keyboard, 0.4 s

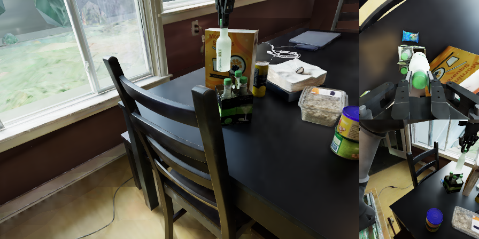R 128 137 781, 1 100 0, -16 0 99, 24. Camera 482, -4 53 84, 100 8 0

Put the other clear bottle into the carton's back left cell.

> d2 f32 w2 x24
